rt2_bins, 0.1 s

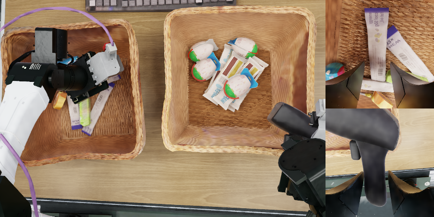R 205 -192 236, 40 -3 -92, -7 -100 0, 40. L 373 272 28, 12 -30 -95, -91 -41 2, 43. Camera 286 -11 855, 3 11 -99, 2 -99 -11

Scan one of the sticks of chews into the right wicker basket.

0 128 128 128 128 128 128 255 128 128 126 128 128 128 125
